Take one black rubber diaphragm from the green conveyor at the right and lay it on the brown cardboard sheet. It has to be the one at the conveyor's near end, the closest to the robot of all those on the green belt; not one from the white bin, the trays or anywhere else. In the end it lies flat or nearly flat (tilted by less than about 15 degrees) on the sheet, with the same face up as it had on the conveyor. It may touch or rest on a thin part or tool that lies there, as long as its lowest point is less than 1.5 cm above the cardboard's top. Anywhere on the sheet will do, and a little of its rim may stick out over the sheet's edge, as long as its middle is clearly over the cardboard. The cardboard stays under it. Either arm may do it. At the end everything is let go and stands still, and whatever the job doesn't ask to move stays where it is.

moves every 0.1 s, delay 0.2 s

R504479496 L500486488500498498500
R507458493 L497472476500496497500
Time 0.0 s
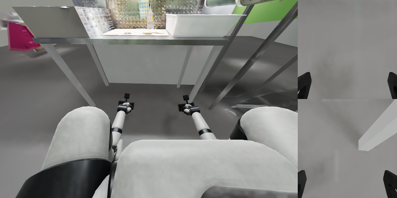C546 R589661381515568572598479499089e577604265 L448657385488566574598520498089e456605266

R511446492 L495464471499495496500
R513448491 L491467471498494497500
R508452488499498501500 L495463476499494496500e510507484
R508453488 L496460479499494496500e514506490
R509450490 L498459482500495495500
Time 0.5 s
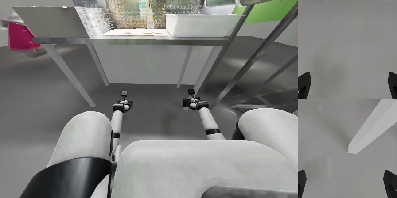C546 R593639378516568572598478499089e582603262 L449642375488568573599513504089e457607259

R508450491 L500459485500496495500
R508448491 L499458486499495495500
R508446492500498501500 L499456488499495495500
R508447492 L497451491501494496500
R508447492 L497451492501494496500
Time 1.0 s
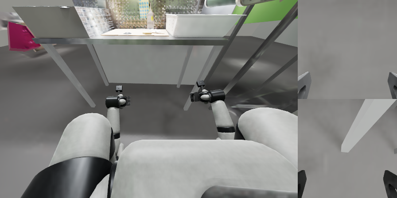C546 R598616372515569571598479499089e588600261 L448622365488571570599504512089e462609258

R507446491 L499453493501496497500
R507446491 L495453493505499501500
R503465494 L496467494499499501500
R504461495 L496468494500500501500
R501475496e508466492 L498478494496499500500
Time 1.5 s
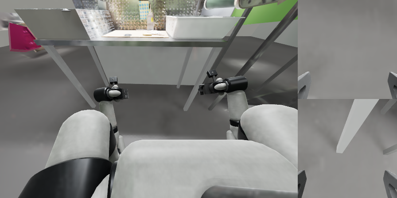C546 R604596368514569571598480500089e595594264 L448604363488568572598498518089e463607264

R505462493500499501500e512461494 L496469493500500502500
R504473495 L497476494496499501500
R509464493 L498468495500500501500
R500476495 L498476496497499500500
R505464493 L497469495500500501500
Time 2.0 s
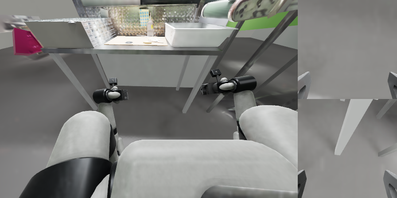C546 R606595366513568572598481500089e598593262 L448605361488568572598499517089e463608262

R501473495 L497476495497499501500
R505462494499498500500e512460495 L496469495500499501500
R501474496e510463491 L498476495497499500500
R508462494 L497469496500500501500
R504474496 L498475495498499501500
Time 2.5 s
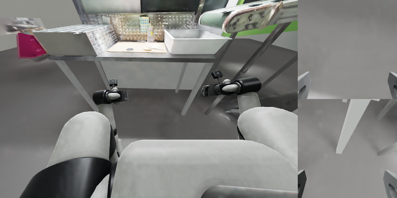C546 R607595363510569571598482503089e600592259 L448606359489569571598498517089e463608261

R506464493 L496469497500500501500
R502474495 L497476495498498501500
R505463494e511460492 L496468498500500501500
R500474496e510462490 L497475495499499501500
R508462495 L497468498500500501500
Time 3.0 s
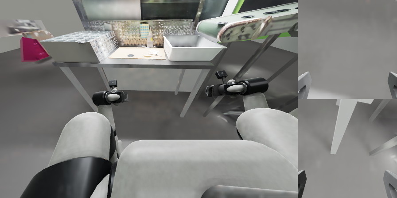C546 R609595360510570571598483503089e603590256 L448608358489570570598498518089e462609260

R505475495 L497474495499498502500
R506464493499499501500 L497467499500500501500
R501475495 L498473496500499501500
R505463494 L497467499500500500500
R501476495e507464489 L497475496499499501500
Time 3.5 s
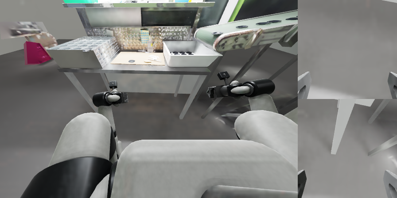C546 R613594358511569571598482502089e606588253 L448609357489571570599498517089e462609259

R501484497e506467488 L497483496500498502500
R504476495 L497474497499499502500
R504479494 L498478496500499502500
R506462494 L497465500500500501500
R500475496 L498475497500499501500
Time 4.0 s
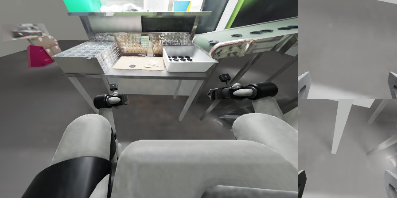C546 R616595356512569571598482502089e609586248 L448612356488571570598498518089e463609256

R504464494e508460492 L497467499499500500500
R500475496e507461490 L498474497501499501500
R508462495 L497466499500500501500
R504475495 L498475497501500502500
R506464493 L498467499499500501500
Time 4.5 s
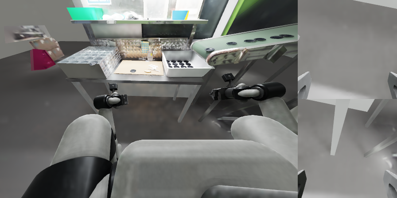C546 R617595354510569571598482503089e611584245 L448613355489571569598498518089e462610256

R500476495 L498475496500499502500
R504464493499498501500e507460492 L498466500500500500500
R500476495e506461490 L498474497501499501500
R506464495 L497467499499500501500
R502477495 L498474497501499502500
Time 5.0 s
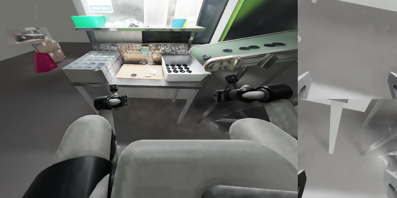C546 R620595351510570571598483503089e612582242 L448614355489571569598498518089e462610254

R505465493 L498466500500500501500
R501477495 L498475497500499501500
R504464494e505460492 L497467499499500501500
R501476495e505461490 L498474498501499501500
R505463495 L498466500500500501500
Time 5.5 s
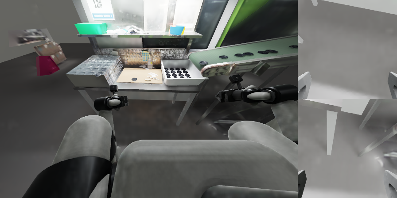C546 R623595349509570571598483504089e613580239 L448615355489571569598498518089e462610253

R503477495 L498475497500499502500
R507465493 L498466500499500501500
R501476495 L498474498500499501500
R505464494 L497466500
R501476496e503464492 L497475498
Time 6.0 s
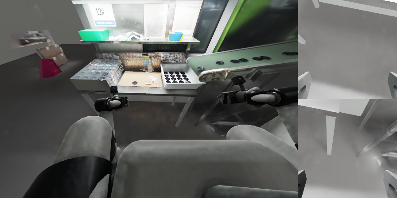C546 R626594346510570571598482503089e614578235 L448615354489571569598499518089e462610252

R505465494500499501500e504460493 L498467500
R502477495 L498475498
R506465494 L497467500
R500477495 L497475499
R505465493 L498467500
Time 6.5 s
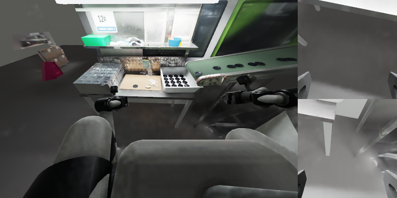C546 R628593344508570571599484504089e615576233 L448616354489571569598498518089e462610252

R501477495e501467494 L498474499
R501485498e501475496 L498483498
R497498499 L497492498
L498498498
L498499499
